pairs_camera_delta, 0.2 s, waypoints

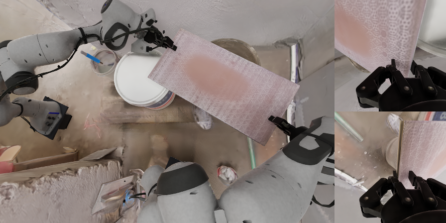R 448 42 751, -19 -37 91, -76 -54 -37, 37. L 21 -314 891, 73 24 65, -57 -31 76, 41. Camera 1150, -19 -15 -97

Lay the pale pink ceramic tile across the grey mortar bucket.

R: position x=-15 y=-23 z=-11 rotation rx=+2.9 ry=-1.6 rz=-2.8 grip=-37 | L: position x=+19 y=+14 z=-28 rotation rx=-1.1 ry=+2.7 rz=-2.1 grip=-38
